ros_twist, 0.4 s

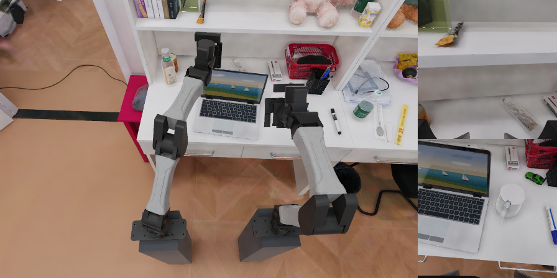R 336 -225 219, 72 -1 -70, -1 -100 1, 73. L 647 7 258, 95 -20 -24, -20 -98 2, 46. Camera -170 47 959, 51 -2 -86, -3 -100 0

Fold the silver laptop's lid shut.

right_twist: {linear: {x: 0.000, y: 0.000, z: 0.000}, angular: {x: 0.00, y: 0.00, z: 0.00}}
right_gripper: {position: 0.073}
left_twist: {linear: {x: -0.001, y: 0.001, z: 0.001}, angular: {x: -0.01, y: -0.01, z: 0.00}}
left_gripper: {position: 0.046}
